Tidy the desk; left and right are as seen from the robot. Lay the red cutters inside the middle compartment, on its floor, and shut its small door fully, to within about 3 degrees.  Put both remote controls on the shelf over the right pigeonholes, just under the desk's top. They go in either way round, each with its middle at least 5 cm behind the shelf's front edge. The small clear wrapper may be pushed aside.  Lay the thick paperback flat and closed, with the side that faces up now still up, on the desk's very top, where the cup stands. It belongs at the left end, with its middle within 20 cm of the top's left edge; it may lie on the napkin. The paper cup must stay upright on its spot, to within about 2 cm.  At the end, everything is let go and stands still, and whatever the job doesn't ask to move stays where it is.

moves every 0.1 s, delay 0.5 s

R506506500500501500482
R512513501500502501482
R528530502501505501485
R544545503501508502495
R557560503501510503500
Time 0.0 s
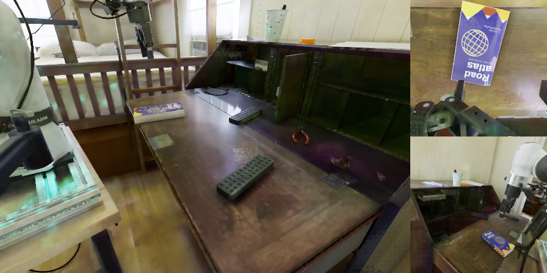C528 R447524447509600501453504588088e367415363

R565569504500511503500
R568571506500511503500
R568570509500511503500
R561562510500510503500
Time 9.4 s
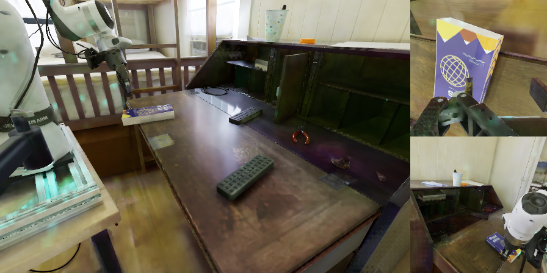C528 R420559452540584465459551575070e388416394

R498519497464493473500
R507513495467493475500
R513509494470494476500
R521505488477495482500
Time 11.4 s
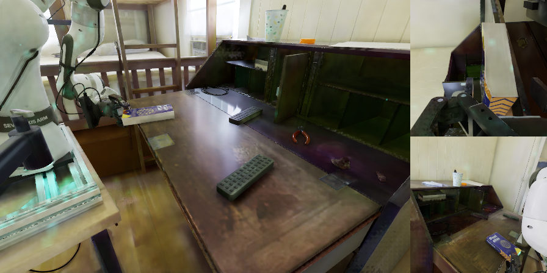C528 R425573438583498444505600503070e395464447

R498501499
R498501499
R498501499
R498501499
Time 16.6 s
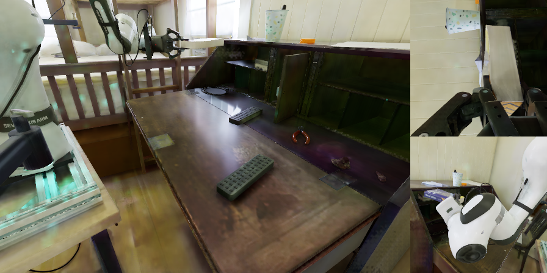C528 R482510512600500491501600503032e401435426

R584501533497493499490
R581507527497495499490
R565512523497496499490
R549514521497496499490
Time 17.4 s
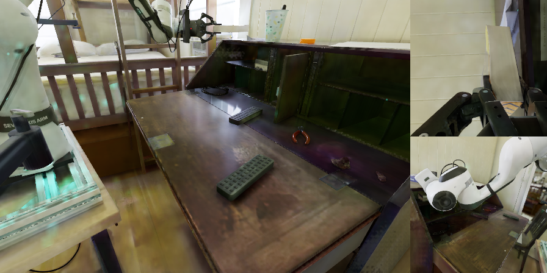C528 R522497534600501506499600502032e415445429

R506508510498496499490
R506503508498496499490
R505502507498496499490
R504502507498496499490
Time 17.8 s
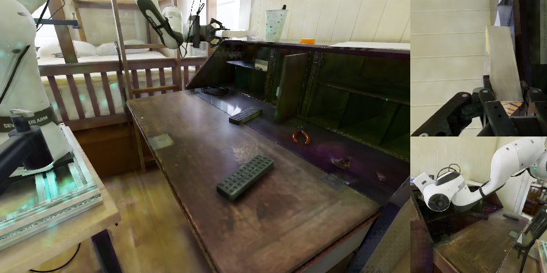C528 R531502537600501506499600502032e420453433

R504502506498496499490
R504502506498496499490
R504502505498496500490
R503501504499497500490
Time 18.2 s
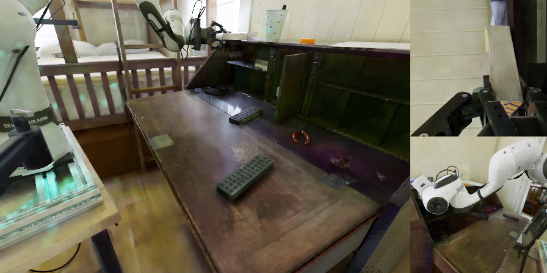C528 R531504538600501507499600502032e421456434

R502501502
hold
hold
hold
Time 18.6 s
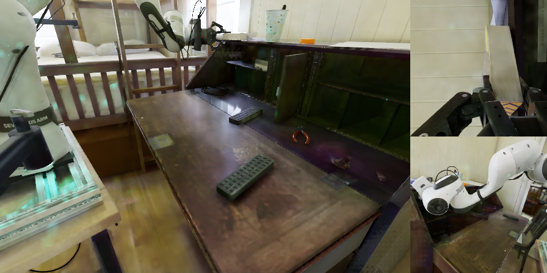C528 R532505539600500508500600501032e421456434

hold
hold
hold
hold
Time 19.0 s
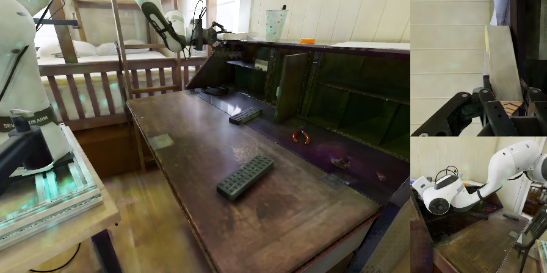C528 R533505540599500510500600500032e421456434

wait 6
R500501500500500500538
R500501500500500500538
R500501500500500500538
R500501499500500500530
R500500499500500500521
R500500499500500500512
hold
hold
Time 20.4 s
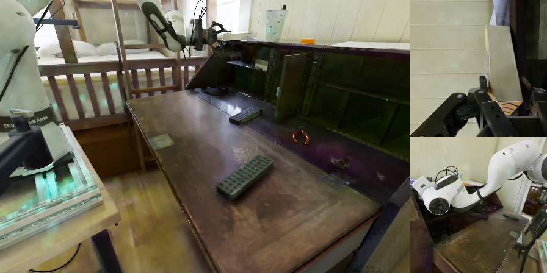C528 R532505540599500510500600500045e422456434

hold
hold
hold
hold
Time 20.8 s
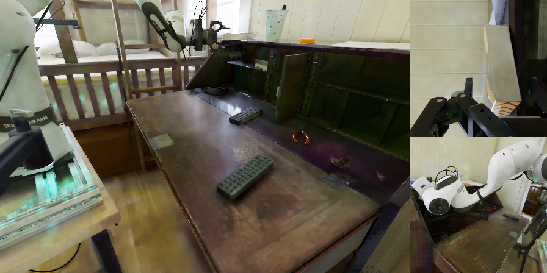C528 R532505540599500510500600500071e422456434

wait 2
R492499499
R483499498
R465499496
R449496492
R447495484501501501500
R450496475502502503500
R469501459505502509500
R485506445508503513500
R500513428511503520500
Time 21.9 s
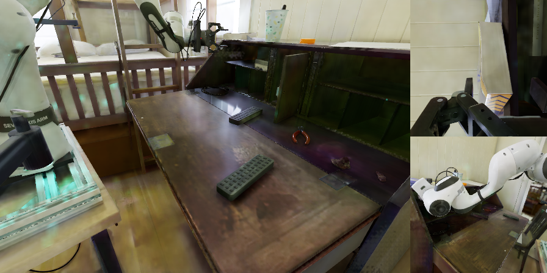C528 R528507541599501512499600500071e420455434

R509519417514501526500
R512523408516501530500
R511523403517501531500
R507524403516503531500
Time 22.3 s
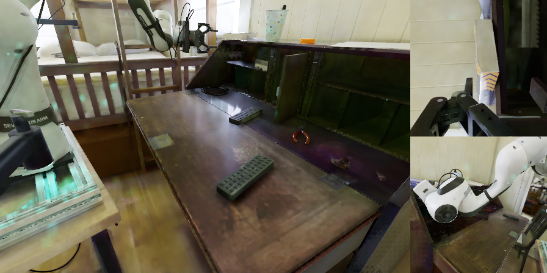C528 R516508538599504513496600503071e416447430

R504525405516504530500
R503525409516505529500
R503526412516506529500
R503527414516506528500
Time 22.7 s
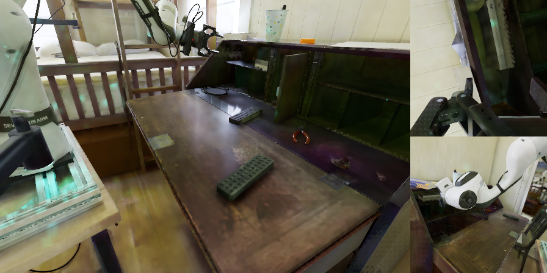C528 R521515518596525516472595516071e416435418

R504527417516507527500
R504528420516508525500
R504529422515508524500
R503531425515509523500
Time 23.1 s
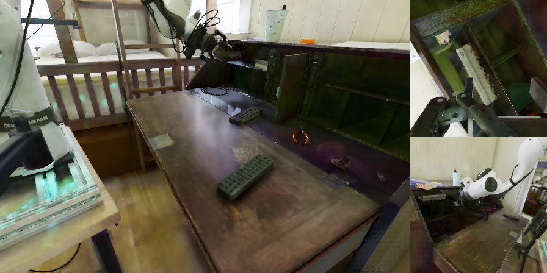C528 R525525490584551520446579529071e418426402

R504534427515509522500
R505538428514509521500
R505541430514509520500
R505541436514508519500
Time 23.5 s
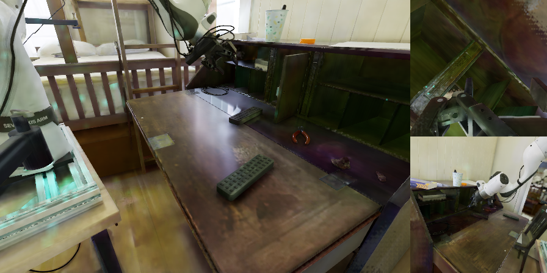C528 R527535464567570524428554543071e421424392

R505539443514508517500
R508532456512506513500
R511526465509505509500
R514518477507503506500
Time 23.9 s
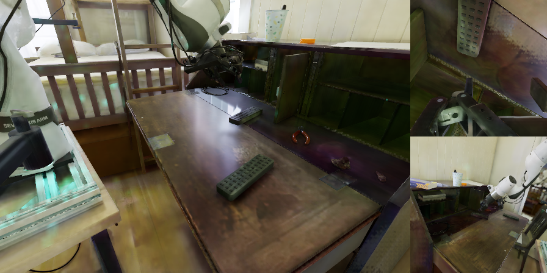C528 R526546439552580529423529556071e428427384

R515511486505502503500
R516504495503501500500e512512491
R516499500e508508493
R515496502
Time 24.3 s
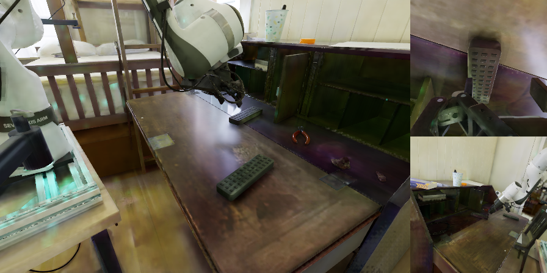C528 R523558419538585535425507565071e437432375

R515496501
R515497501
R514497501
R512498500
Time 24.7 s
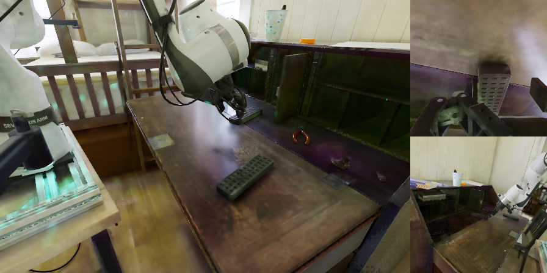C528 R523563414534586538426499567071e442436372

R509500500
R505501499
R502502499
R501502499
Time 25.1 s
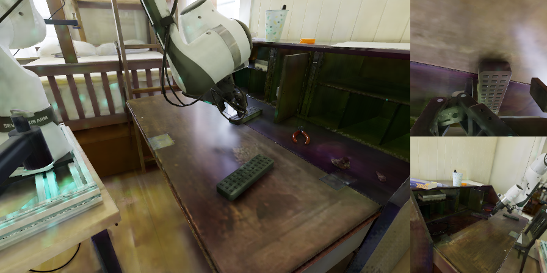C528 R524562414534585539426499567071e442437371

hold
hold
hold
hold
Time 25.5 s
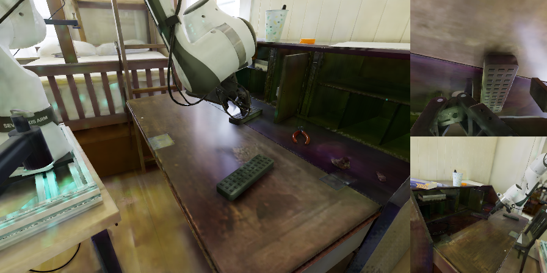C528 R527562414536585539426500567071e443438371

R500505502
R502511505500501500500
R503519509
R505526512501502501500
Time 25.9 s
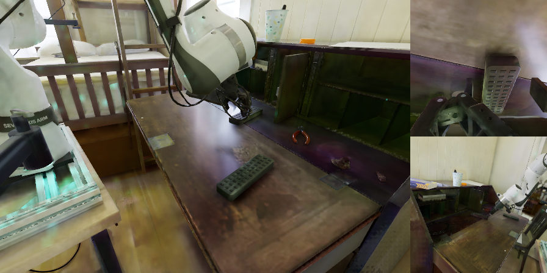C528 R527562414536585539426500567071e443438371

R506526512
R506523511e513516488
R506515507e509512489
R505508503
R503503499
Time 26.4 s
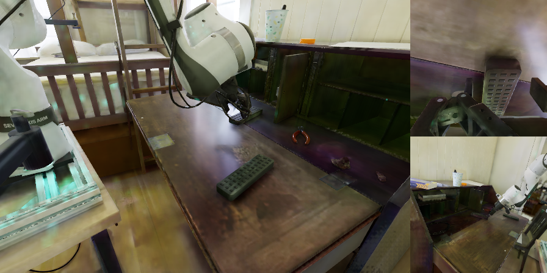C528 R527565415536585538427501568071e444439371

R502501499
R501501500499498499460
R500501500499498499460
R500501500499498499460
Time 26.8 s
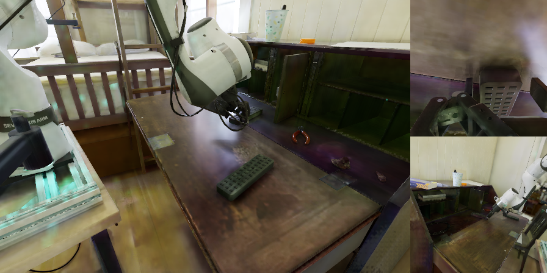C528 R528571419536585538429499570071e447443369

R499501500500499499460
R499501500500500500460
R499501500500500500460e500500500
R498501499500501501460
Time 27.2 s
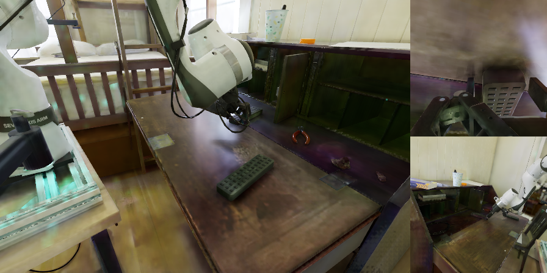C528 R529571418536585538428499570063e448443368

R498501500500501501460
R498501500
R498501500
R498501499
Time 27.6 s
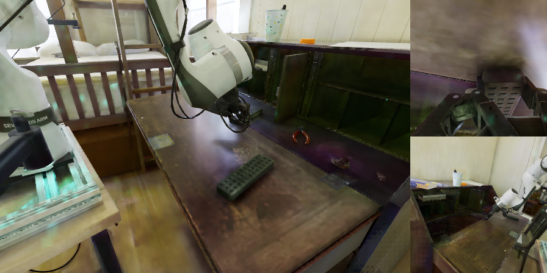C528 R529572419536585538427500569047e448444367

R498501499
R497492499
R497483499
R491465494501503500490
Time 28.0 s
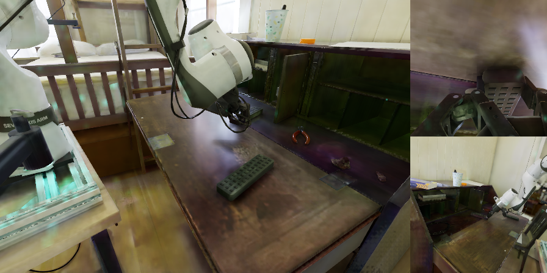C528 R529572419537585538428500569047e448444368

R487448490502506499490
R473437479503512497490
R460433467503517496490
R449437457502521495490
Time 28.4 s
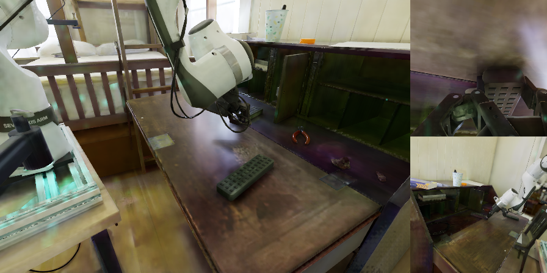C528 R529571419536585538428500569047e447443369

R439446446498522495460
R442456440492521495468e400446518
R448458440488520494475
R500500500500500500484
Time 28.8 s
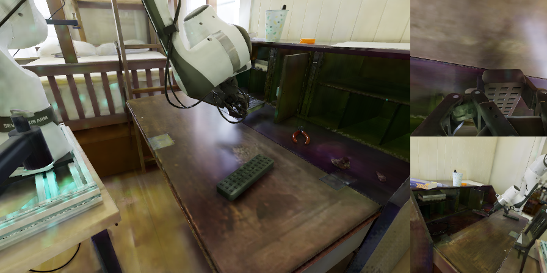C528 R528561417540583538432499573043e441436369

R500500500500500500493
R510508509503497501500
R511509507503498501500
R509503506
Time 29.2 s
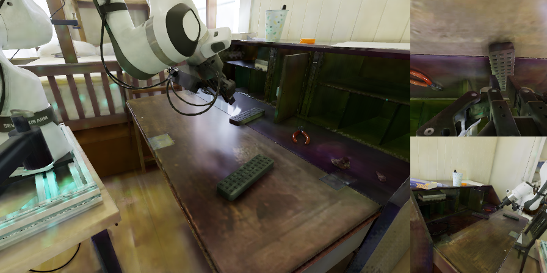C528 R519547404551580531448500586012e423423366

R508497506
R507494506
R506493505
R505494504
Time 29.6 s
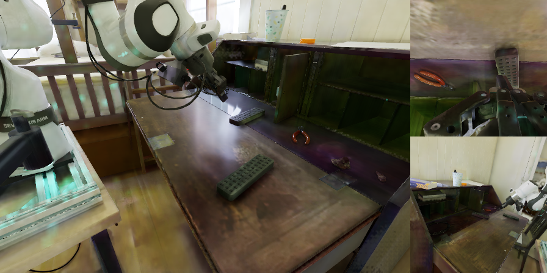C528 R515546400553581527452503588000e415419368

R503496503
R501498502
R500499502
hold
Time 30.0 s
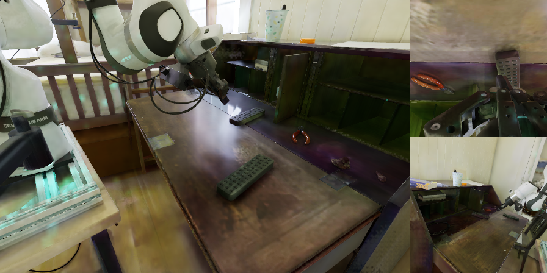C528 R517547401552581527451502587000e418420367

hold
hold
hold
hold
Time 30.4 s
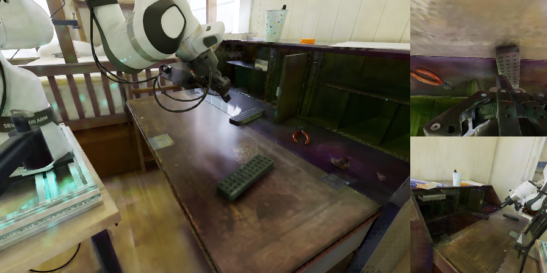C528 R518546401553580528450502587000e418420367

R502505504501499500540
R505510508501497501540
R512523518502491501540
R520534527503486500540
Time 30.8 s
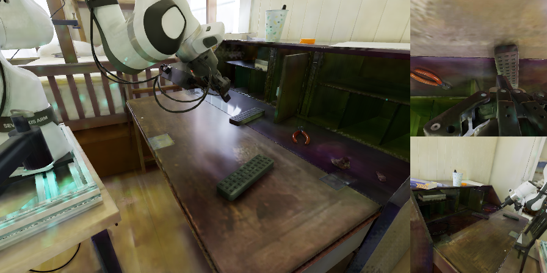C528 R518546401553580529450501587000e418420366

R523539529503484499540
R525542529503484499540
R520535524502487499532
R517526519501489498523
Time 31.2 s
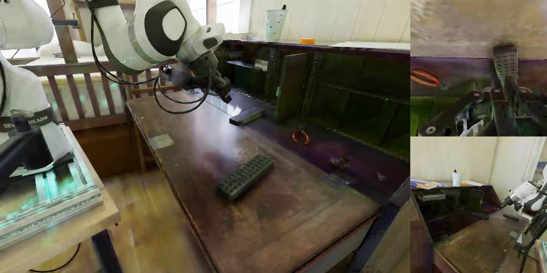C528 R518547403552580530449500586016e420421366

R512515512500493498514e518517490
R508507507499495498505e509509493
R504502504498497498500
R503502499498498499500
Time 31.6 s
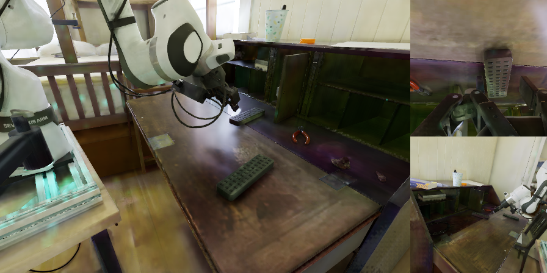C528 R522556410547579539439498579052e431428362

R501502498497499499500
R501502498
R501503497
R500504498
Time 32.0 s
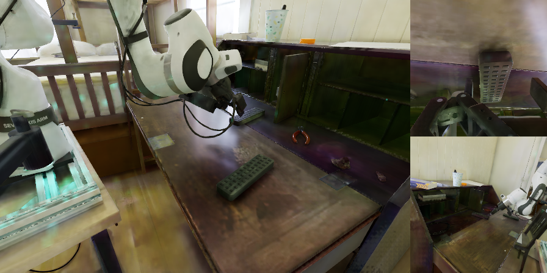C528 R525561414545578544434496575071e438434359

R499504498
R498503500
R497502501
R498501500
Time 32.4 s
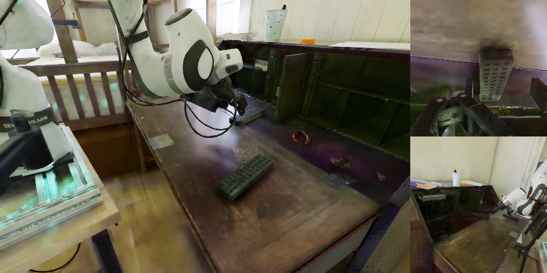C528 R526560414546578544433498574071e438435359

hold
R500499498
R500499497
R500498498
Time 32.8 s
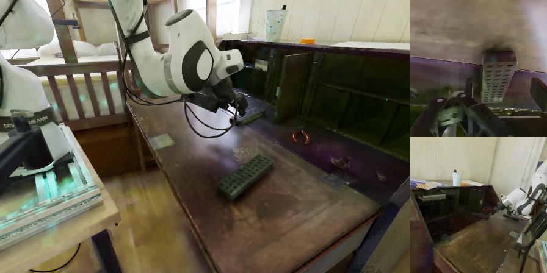C528 R526561414546578543433499574071e438435359

R500498499
R500498500
R500498500
R500498500
